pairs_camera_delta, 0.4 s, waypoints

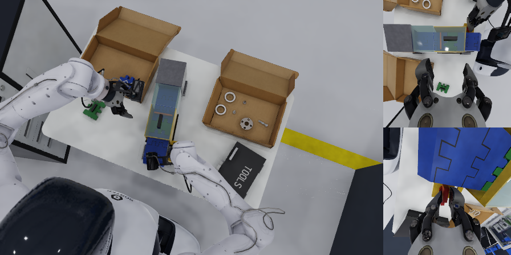R -67 107 1241, -21 3 98, -10 -100 1, 16. L -210 -75 1106, 55 30 78, -17 95 -25, 74. Camera 1321, 1 -25 -97

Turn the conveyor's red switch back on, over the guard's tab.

R: position x=+1 y=-1 z=+1 rotation rx=+5.5 ry=-0.4 rz=-24.7 grip=-2 | L: position x=+0 y=+0 z=+0 rotation rx=+0.0 ry=+0.1 rz=+0.0 grip=+1
